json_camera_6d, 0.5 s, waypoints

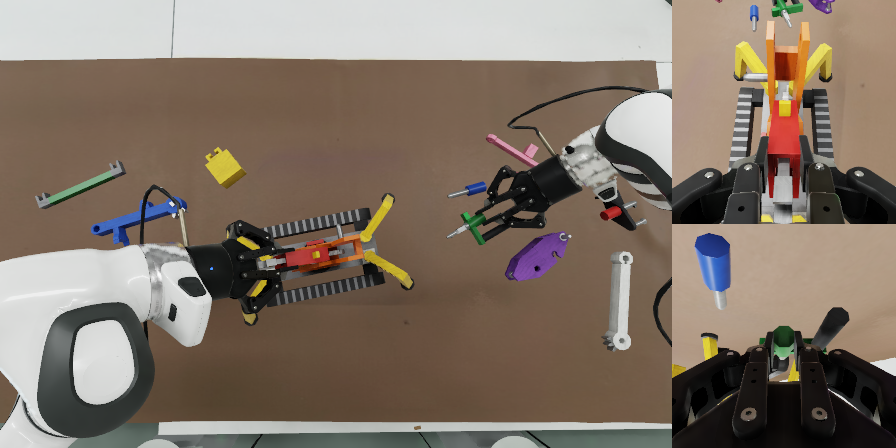R 301 -16 691, -61 45 66, 52 85 -10, 22. L -78 58 549, 69 -5 72, 21 97 -13, 25. Camera 748, 0 -11 -99
{"right": {"position": [0.301, -0.016, 0.691], "rotation": [0.600, -0.282, 0.748, 0.522, 0.847, -0.099], "gripper": 0.022}, "left": {"position": [-0.078, 0.058, 0.549], "rotation": [0.693, -0.241, -0.680, 0.208, 0.969, -0.131], "gripper": 0.025}}

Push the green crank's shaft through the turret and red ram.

{"right": {"position": [0.301, -0.016, 0.690], "rotation": [0.605, -0.285, 0.744, 0.521, 0.848, -0.099], "gripper": 0.000}, "left": {"position": [-0.059, 0.058, 0.571], "rotation": [0.697, -0.233, -0.678, 0.219, 0.970, -0.109], "gripper": 0.000}}
